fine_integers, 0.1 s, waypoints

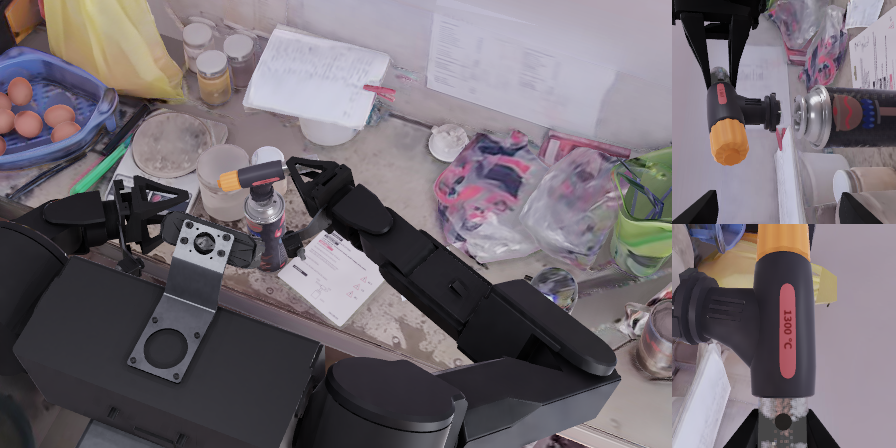R 439 69 256, 41 91 -9, -7 13 99, 20. L 336 210 216, 60 -78 -16, -16 8 -98, 59. Camera -295 -274 1403, 49 19 -85, 36 -93 0
43885,6947,25567,3177,20607,18293,2042,33641,21040,21638,-7685,20082,-17508,5860

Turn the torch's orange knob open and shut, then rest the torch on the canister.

44259,7091,24967,3156,20664,18335,0,33704,21103,21669,-7609,19989,-17596,6024
